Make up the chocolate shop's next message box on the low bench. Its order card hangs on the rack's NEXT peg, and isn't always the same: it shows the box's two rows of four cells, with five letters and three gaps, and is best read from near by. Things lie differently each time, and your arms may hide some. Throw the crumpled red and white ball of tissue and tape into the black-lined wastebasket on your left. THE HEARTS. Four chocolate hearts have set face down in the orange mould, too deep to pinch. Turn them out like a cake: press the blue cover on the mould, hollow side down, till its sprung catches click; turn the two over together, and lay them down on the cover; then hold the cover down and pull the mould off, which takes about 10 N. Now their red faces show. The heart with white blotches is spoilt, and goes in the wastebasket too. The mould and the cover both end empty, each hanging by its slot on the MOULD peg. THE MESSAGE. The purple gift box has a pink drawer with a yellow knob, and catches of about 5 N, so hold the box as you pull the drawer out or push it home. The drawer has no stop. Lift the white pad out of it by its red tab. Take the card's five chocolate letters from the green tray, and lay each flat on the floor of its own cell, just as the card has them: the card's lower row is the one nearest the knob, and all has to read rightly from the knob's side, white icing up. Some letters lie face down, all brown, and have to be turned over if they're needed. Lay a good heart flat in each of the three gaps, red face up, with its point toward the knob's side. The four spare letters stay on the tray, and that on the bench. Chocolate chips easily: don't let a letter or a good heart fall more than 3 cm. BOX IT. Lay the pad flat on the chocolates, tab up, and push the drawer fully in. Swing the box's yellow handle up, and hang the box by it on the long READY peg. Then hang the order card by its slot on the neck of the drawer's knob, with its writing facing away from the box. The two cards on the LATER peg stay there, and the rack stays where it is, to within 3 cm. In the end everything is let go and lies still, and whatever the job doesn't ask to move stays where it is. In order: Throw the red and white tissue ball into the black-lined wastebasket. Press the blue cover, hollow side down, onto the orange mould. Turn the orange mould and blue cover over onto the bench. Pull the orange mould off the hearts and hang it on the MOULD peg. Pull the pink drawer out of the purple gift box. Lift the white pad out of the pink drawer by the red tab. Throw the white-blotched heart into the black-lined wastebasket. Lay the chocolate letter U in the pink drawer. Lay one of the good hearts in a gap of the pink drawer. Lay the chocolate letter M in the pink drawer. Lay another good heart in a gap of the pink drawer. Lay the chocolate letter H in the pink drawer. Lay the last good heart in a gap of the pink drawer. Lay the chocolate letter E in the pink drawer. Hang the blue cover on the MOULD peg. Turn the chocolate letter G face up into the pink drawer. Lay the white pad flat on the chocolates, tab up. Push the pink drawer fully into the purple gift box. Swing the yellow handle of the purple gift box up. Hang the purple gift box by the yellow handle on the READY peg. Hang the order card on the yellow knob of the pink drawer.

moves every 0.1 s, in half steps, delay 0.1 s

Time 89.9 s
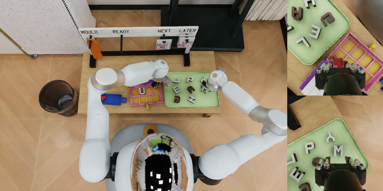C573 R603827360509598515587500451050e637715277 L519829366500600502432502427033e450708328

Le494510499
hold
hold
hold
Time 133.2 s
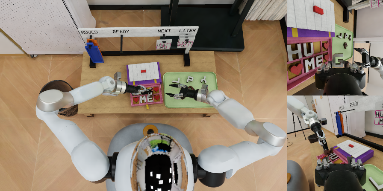C573 R535806354414538534543519588063e637728265 L509814351581559503559419503038e395713303

R526498516477530469500 L504522512499498551490
R524496517477530469500 L502526513498498553490
R524494522478532470500 L502526513498498553490
R525496525478532467500 L499528516498498553490e573512545
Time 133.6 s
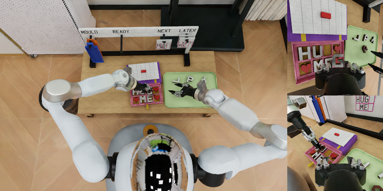C573 R543809358437564543569521569063e640722263 L508820354551586503586449506038e405705313

R525496525478530467500 L496530518498496553490e581534540
R520490529478530470500 L505526519497494547490
R524494529478532470500 L506524518498496546490
R521494531482528472500 L500520519502496534490e573540519
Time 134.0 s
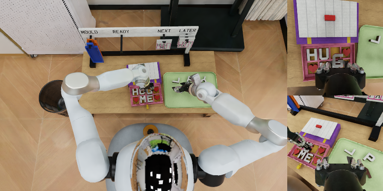C573 R550811362467585541589513544063e637723270 L507826358514599502599486508038e422709322

R523496531483524471500e466454597 L501516510501496522490e545544507
R524494529489518477500 L499512502498496511490
R515492526494512487500 L503504499
R508498514497506493500 L496502500e494520494
